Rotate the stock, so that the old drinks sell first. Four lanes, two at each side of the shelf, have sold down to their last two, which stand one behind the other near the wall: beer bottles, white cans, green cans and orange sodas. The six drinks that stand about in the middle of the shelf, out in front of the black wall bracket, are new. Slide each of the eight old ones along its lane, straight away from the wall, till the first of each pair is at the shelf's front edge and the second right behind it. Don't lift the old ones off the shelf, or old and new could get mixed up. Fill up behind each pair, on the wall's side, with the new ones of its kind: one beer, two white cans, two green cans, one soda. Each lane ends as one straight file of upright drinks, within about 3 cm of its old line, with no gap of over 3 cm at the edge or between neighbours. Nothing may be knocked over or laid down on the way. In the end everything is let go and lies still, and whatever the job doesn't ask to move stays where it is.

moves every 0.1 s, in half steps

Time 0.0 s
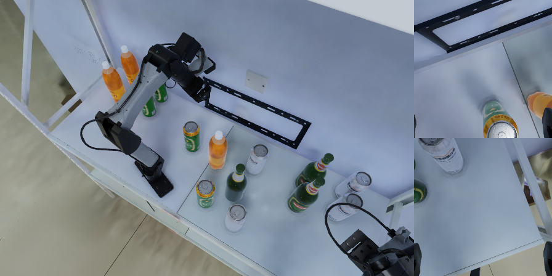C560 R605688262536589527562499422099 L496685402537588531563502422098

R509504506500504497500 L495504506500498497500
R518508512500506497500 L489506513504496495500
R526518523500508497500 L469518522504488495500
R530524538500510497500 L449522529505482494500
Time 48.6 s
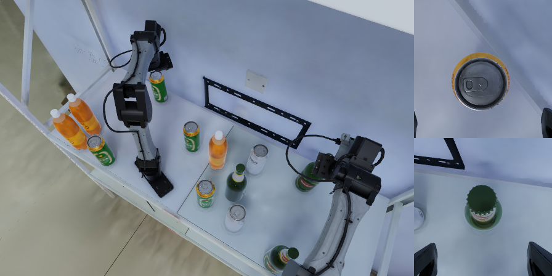C560 R597691327520584551593500462073 L447710447488593533594500535096

R509476513510498493500 L510512510500500497500
R509476513510498493500 L503506508498498501500
R509476513510498493500 L498506504497496502500
R509478513508498494500 L497502502
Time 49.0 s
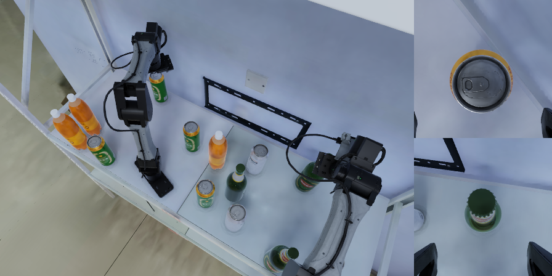C560 R598690328521583552593500463073 L447712447488594531594501535096

R507486510507498495500 L500496503
R506494505 L502492506
R505502504 L500492507
R504504502 L503492508
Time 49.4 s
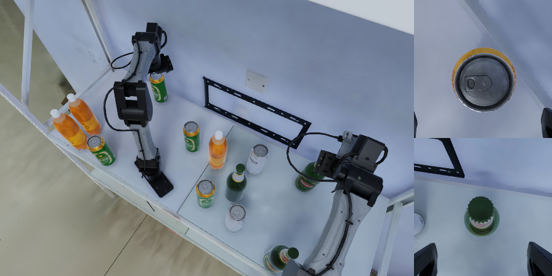C560 R598687329523581554593499463073 L447712446487595530593502536096

R502504503 L503492508
R502504503 L503492508
R502504503 L503492508
R502504503 L503492508
R502504503 L503492508
R502504503 L503492508
R501504502 L501492509
R501504502 L500494507
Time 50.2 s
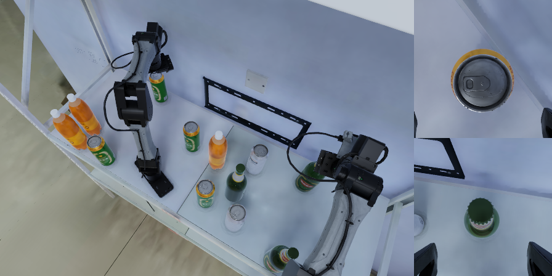C560 R599687329523581555593499464073 L447712447487594531593502536096

R500506500 L499496506
R500506500 L500498503
R500504500
R500506500 L500498503
R500506500 L500498503
R500506500 L500498503
R500506500
R500506500
R500504500
R499504498
R499504498
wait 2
R506512508501502502500 L499506516504502502500
R511522519503502500500 L498510528510502503500
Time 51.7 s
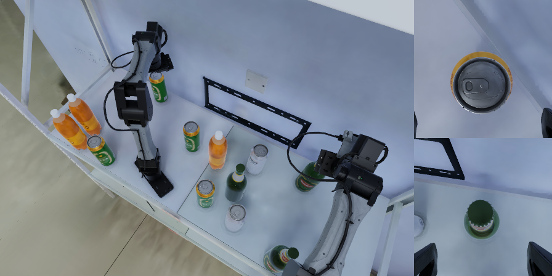C560 R599687330523580555593499464073 L447711448486594532593501536096

R517546534500504500500 L494534539510504503500
R521570544 L489558543508504501500
R517558537 L491558529504504502500
R514562534494506502500 L489568523498504501500
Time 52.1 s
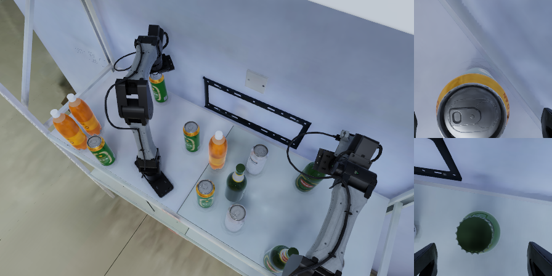C560 R602696334522581554593499464073 L447717452486592535593500536096

R513560535494506502500 L486570518497502500500
R509548526496506501500 L485558510
R501546519494504502492 L488554501493502500492
R495540511492504503492 L491542494493504500492
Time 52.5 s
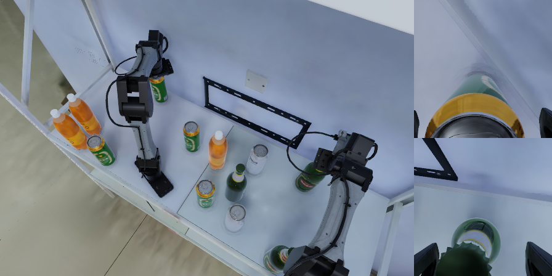C560 R604703338522582552593499463070 L445724455485593534593501536093

R493526507494504502460 L493532490493504500460
R492522503494504502460 L494528485490502500460
R494518499493504500460 L495522486492502499460
R499518496494506502460 L496522488492502499460
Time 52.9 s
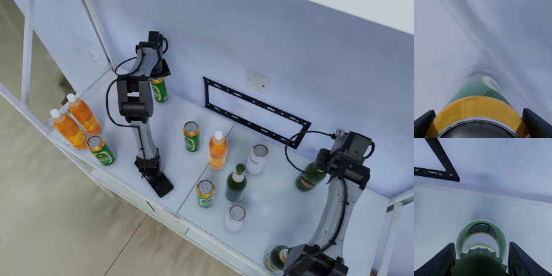C560 R603704340521582552593499463043 L445726455485593534593502536066

R501506502499504498460 L496518491494502499460
R503494505503504498460 L497514495497502500460
R507474513511504495490 L496508498500502500490
R510454520517504490490 L494502502502500499490
R513436528525504487490 L486494490503492500490
R516418533532504482490 L476486480506484501490
R508402519533504481490 L462486461505472504490
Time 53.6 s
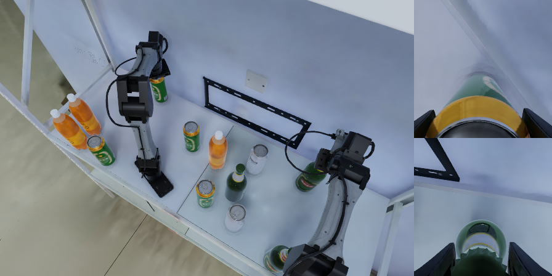C560 R603704340521582552593499463043 L445726454485593534592501539066

R499384506535504480490 L448486444505462507490
R494388495535502480490 L439490421502456506490
R487392485534502483490 L434492407499452506490
R487392485532502482490 L445492419498460504490
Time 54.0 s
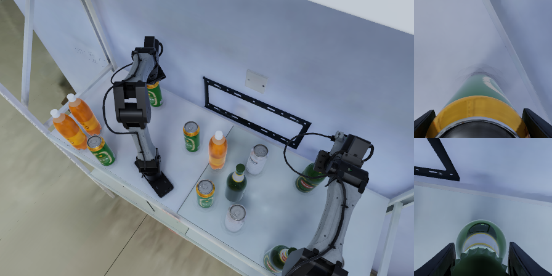C560 R602704338522582553593499463043 L438726445478592532583501555066

R476400470528500485490 L449494416496460505490
R468408459528500485490 L450494413496460505490
R470408462528500485490 L457494423496466505490
R463414452525498487490 L452496412495462503490
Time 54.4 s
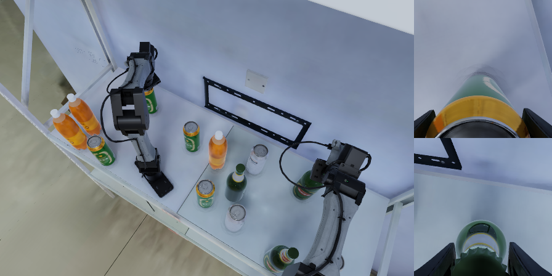C560 R598704330522582553593498464043 L432726436473593527573502568066

R459420450525498487490 L448496407496458505490
R468418466528498487490 L456496421496466505490
R464424457525498490490 L453496413495464506490
R460428455525496490490 L452496409496460505490
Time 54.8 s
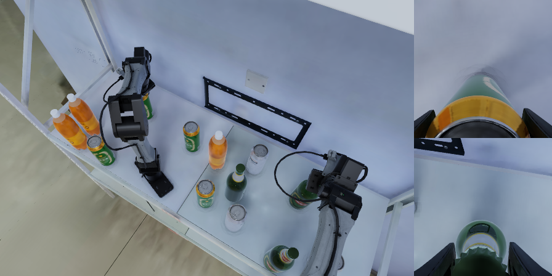C560 R593704322522582553593498464043 L427726427469593522560501580066

R468428469525496490490 L460496423496468505490
R460434457521496492490 L456496414495466506490
R456438453520494493490 L456498414495464506490
R463440462521494492490 L462496424496468505490
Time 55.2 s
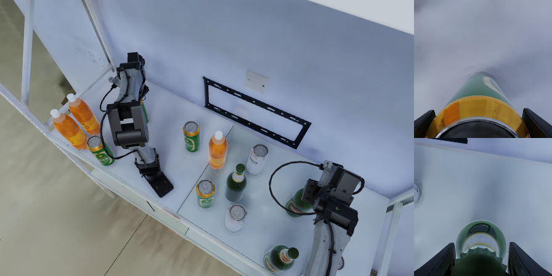C560 R588704313521582553594498465043 L421726418466593516547501588066

R456444453518494494490 L458496414495466506490
R453450448518494494490 L458496410495464506490
R460450457518496494490 L464496422495470506490
R456452448518496494490 L460498413493466507490
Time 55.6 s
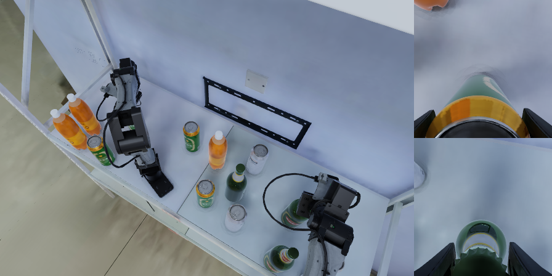C560 R582704304520583552594499466043 L416726409464593510532502595066

R453454445518496494490 L459498409495462506490
R451456442520494493490 L452498399495456506490
R447456437518494494490 L451496390493454507490
R454454449520494493490 L454498391492456506490
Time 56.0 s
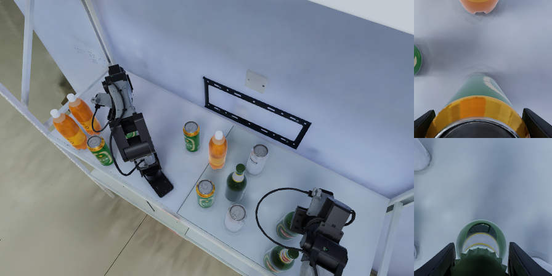C560 R576704293520583552594499467043 L409726397463593502511502599066

R463452462521496492490 L454498395493456505490
R476450483523496491490 L460498406493460505490
R486448500525496490490 L468496417495466506490
R491456509523496491490 L480496438496478505490
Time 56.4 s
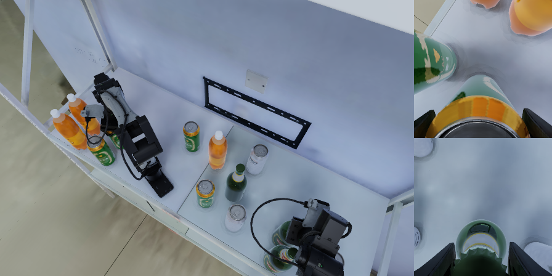C560 R572704287519583552594499467043 L402726386463593494490502599066

R495466511519498492490 L487496450496484505490
R492482503510498497490 L499502464496492501490
R489494498504498499490 L506506474494496499490
R488502494501498502490 L512508479495500496490
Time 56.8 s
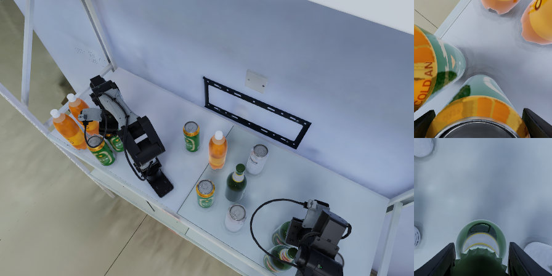C560 R572704287519583552594499467043 L401726383463593493485502599066

R485508489495498503490 L514510478494500495490
R484514484493498505490 L515512477494500495490
R482520481490498507490 L517514476493500493490
R482524478489498508490 L519516474491500491490
R480528475486498508490 L520518476491500491490
R477534472483498510490 L521520475490500490490
R477538467481498511490 L523520474490500490490
R477538467481498511490 L523520474490500490490
R475538469481498511490 L521520475490500490490
R475538469481498511490 L521520475492500489490
R477538467481498511490 L521520475492500489490
R477538467481500511490 L521520475492500489490
R477538467481498511490 L521520475492500489490
R478538469481498511490 L521520475492500489490
R475538469481498511490 L521520478490500490490
R475538469481498511490 L521520478490500490490
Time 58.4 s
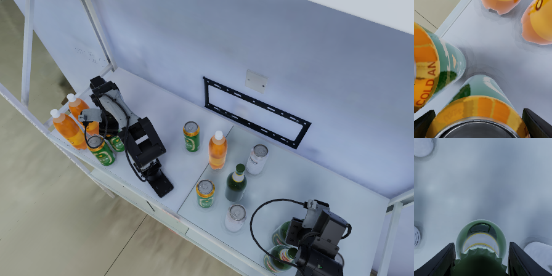C560 R572704287519583552594499467043 L401726383463593493485501599066

R478538469481500511490 L519520479490500490490
R478538469481500511490 L519520479490500490490
R478538469481498511490 L519520479490500490490
R476538470481498511490 L519520479489500488490
R476538470481498511490 L519520479489500488490
R478538469481500511490 L519520479489500488490
R478538469481500511490 L519520479489502488490
R478538469481498511490 L519520479489502488490
R477538467481498511490 L519520479489500488490
R476538470481498511490 L519520479490500490490
R478538469481500511490 L519520479490500490490
R478538469481500511490 L519520479489500488490
R478538469481500511490 L519520479489500488490
R478538469481498511490 L519520479489500488490
R478538469481498511490 L519520479489500488490
R477536472483500510490 L519520479489500488490
R486518483491500504525 L511510485491500494527
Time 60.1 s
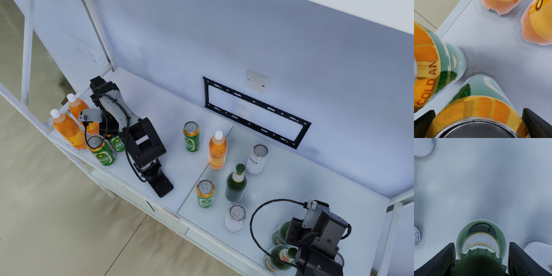C560 R572704287519583552594499467044 L401726383463593494485501599067

R493502493498500501525 L503500490493498500527
R495498496502500499523 L501496492494500502524
R503484505507500495500 L494490499
R500478497507502495500 L502478499497504507500
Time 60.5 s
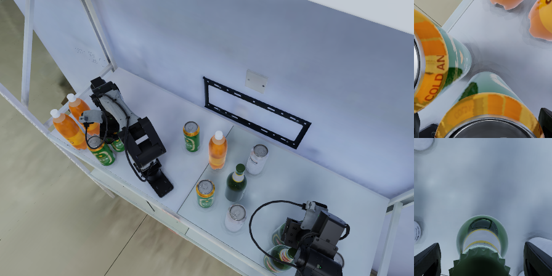C560 R571705285518585550595499468067 L402726381465593491485504599092

R497472490505504497500 L509468496496510505500
R495458476503510498500 L519450496496520508500
R494444465500514497500 L527434500497530510500
R490426458504518495500 L535430507498540511500
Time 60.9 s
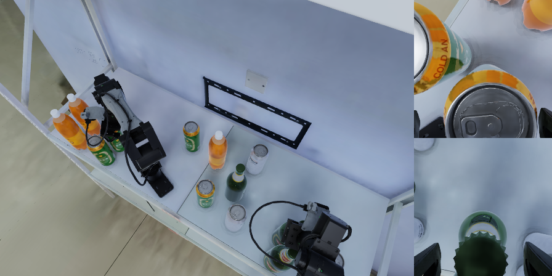C560 R570701283519585550594499465067 L406721382463593494494504600092

R486418453504520495500 L538434512499544513500
R481426460507520495500 L542448517501546512500
R478436466508522494500 L541456520501546512500
R474454474508522497500 L542464521504544512500
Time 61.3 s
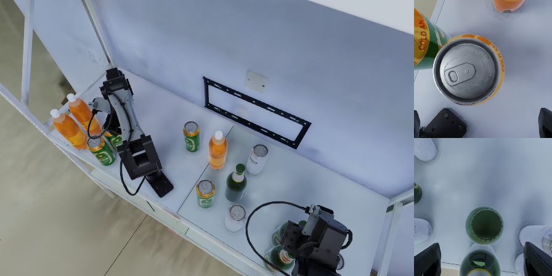C560 R567691280524583551592498460067 L414715386461592504518504598092

R474460481508524497500 L542470524504544512500
R475466489509524496500 L545478525504544512500
R477470495510524497500 L546484523503544510500
R476480500509524499506 L549490524503544510500
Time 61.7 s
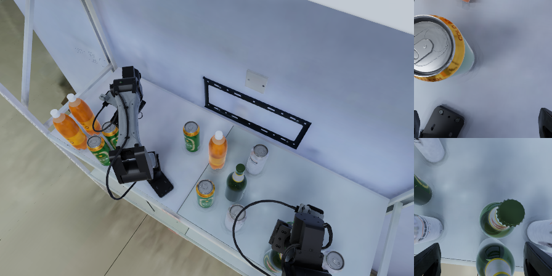C560 R559688280526582551590499457068 L424713390461591515542503591092

R476486505509524499506 L550496521501542509500
R472498513507524500510 L553498519503542508500
R470508517506524501507 L554498518503540508500
R466522522502524503513 L560494519505540507500
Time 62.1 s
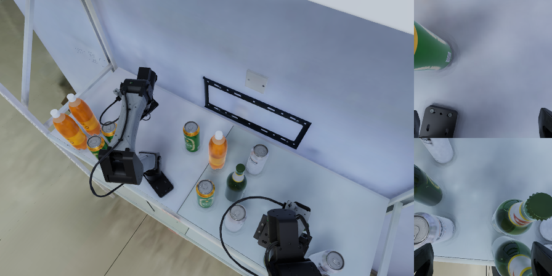C560 R551689283526582551589500455081 L435714394465591525564504577092

R462532522501524504510 L563490519506540505500
R457540523496524505513 L563484519508538504500
R453542527496524508508 L563480519510536503500
R470526519499522506500 L544478517510524503500
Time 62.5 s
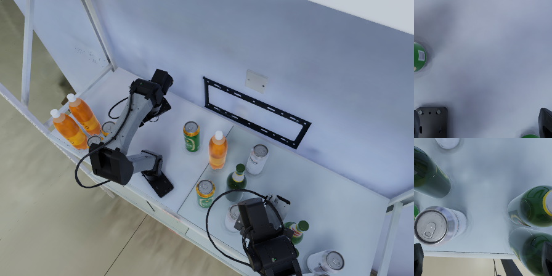C560 R541697287525587543587500451095 L446714395472590532580504559092

R468526518499522508500 L543476516508522501505
R460528519495520511500 L548474515508524501505
R455528520494516512500 L547476513508524501500
R446532524492514513500 L556476509507530500500
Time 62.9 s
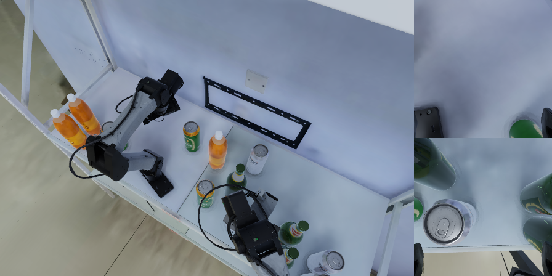C560 R535703290524590537584500446095 L454713396477590536588504548096

R438528527492514516500 L562476507507534500500
R449514522496512515500 L552478507507528500500
R456510521497510512500 L561480503506532498500
R462508520497510510500 L570480499505538497500
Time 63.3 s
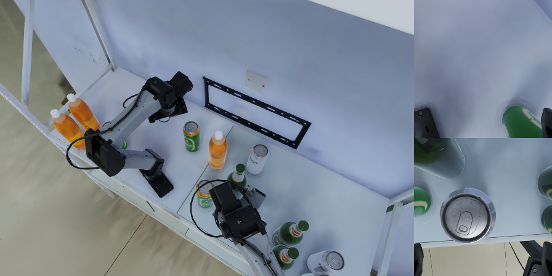C560 R527710293520594528581500442095 L463712395483590539595504531096

R468504518499506506500 L585480488503544493500
R476502515 L593480482500548493500
R495498506502504499500 L584484469497544492500
R506494501500504497500 L572488463495538493500
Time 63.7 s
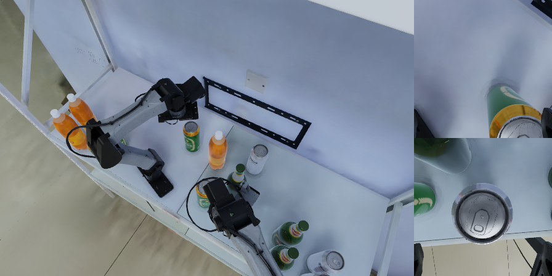C560 R524712295519595525581499441095 L476711391494592540600503508096

R510496500499502496500 L553490467497528495500
R509494499 L538490468497520495500
R509492499 L529488469498514497500
R506492498 L525488470499512496500
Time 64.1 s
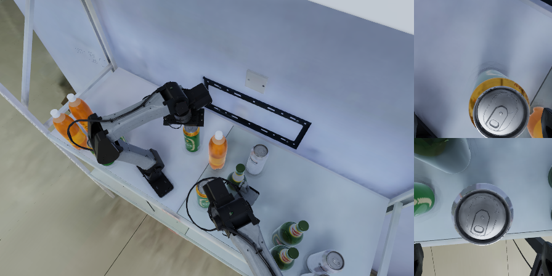C560 R523713295519595524581499441095 L482711385499593537600503494096

R506492498 L521488475499508496500
R506492498 L516488481499506496500
R506492498 L516488484499504496500
R506492498 L516488484501506494500
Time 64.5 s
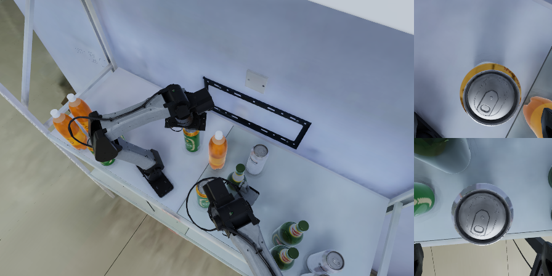C560 R523713295519595524581499441095 L484711382501593536599503490096

R506492498 L517488486501506494500
R509490499 L513490493502506496500
R509492499 L510494500
R507492500 L508494504
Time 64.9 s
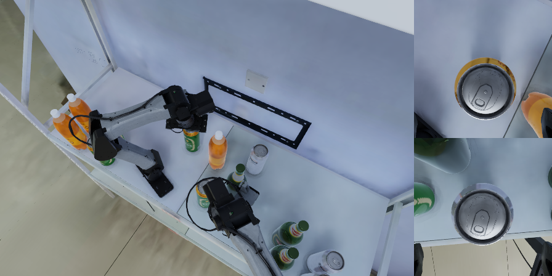C560 R523713295519595524581499441095 L485711381502593536599503488096

R506490501 L508494504
R506492501 L510494503
R506490501 L508494501
R506490501 L508494501
R506490501 L508494501
R506490501 L508494501
R506490501 L508494501
R504492499 L508494501
R504494499 L507494503
R504496499 L506494501
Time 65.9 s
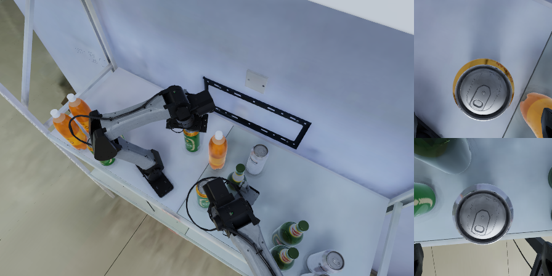C560 R523712295519595524581499441095 L485711381502593536599502488096

R506496501 L504494502
R506496501 L504494502
R506496501 L504494502
R506496501 L504494502
R506496501 L504494502
R506496501 L504494502
R504496499 L504494502
R503496500 L503496500
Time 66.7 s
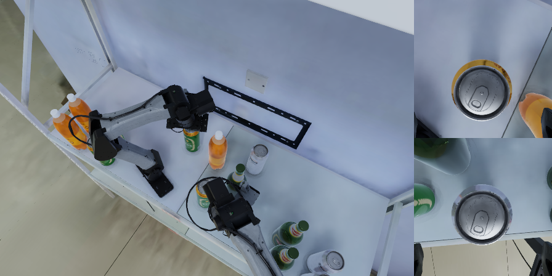C560 R524712295519595525581499441095 L486711381503593537599502487096

R503496500
R503496500
hold
hold
hold
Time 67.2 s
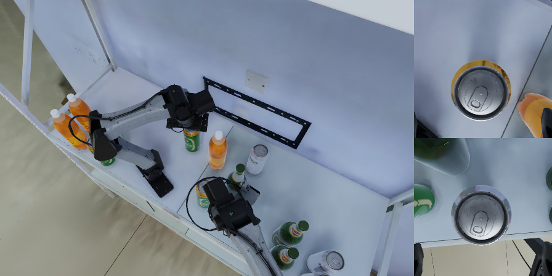C560 R524712295520595525581498441095 L486710381503593537599502487096

hold
hold
R497512510504500502500 L510514503497504500500
R497524520505498504500 L519528506494508499500
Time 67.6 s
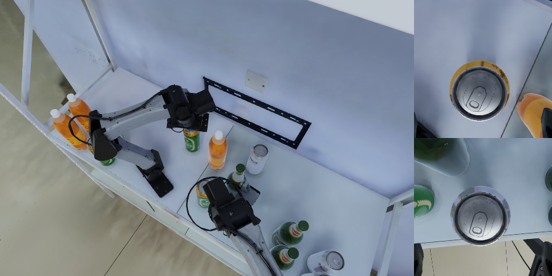C560 R524712296520595525581499441095 L487710381505593537599501486096

R500550527503496505500 L521554509489510498500
R505572531502496506500 L519578513483510500500
R511586526499496506500 L507590517478504504500
R509588523496496505500 L504588517478502504500
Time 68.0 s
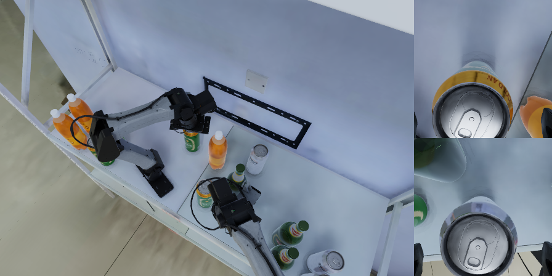C560 R526720298521595525580498440095 L488719383504595531599501484096

R505572514493496505492 L498570511481500504492
R503558505492496506492 L493554505486500505492
R499538498493496505460 L493532500491500504460
R497528492493498505460 L490522497493498505460
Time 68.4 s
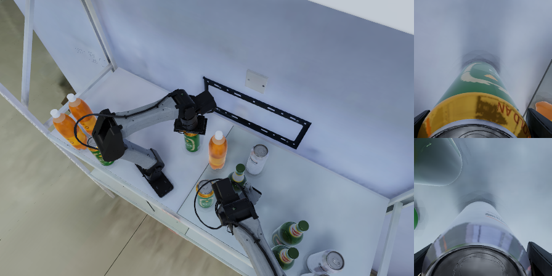C560 R528728300520595523580498440069 L488727385502597525599502485069

R497520492494496502460 L489516495493498505460
R499520488491498501460 L489516495493498505460
R499516491494498502460 L492512499497498502460
R498512497497498502460 L494510502498498501460
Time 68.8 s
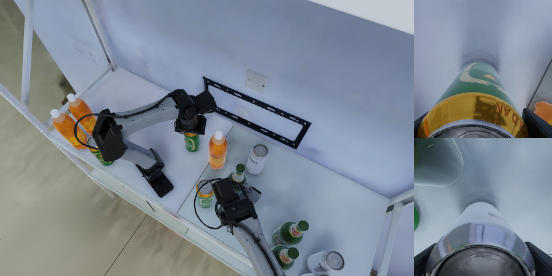C560 R528728300520595524580498440066 L488727385502597525599502485066

R498506501501498502490 L495506503
R500500503 L495502506502498499490
R503486498 L490486503500498503490
R504472492497496500490 L486470500498500504490
R509450499497494500490 L478446501498504504490
R513428508500492500490 L473426504500506500490
R521428529507492503490 L472428513505510497490
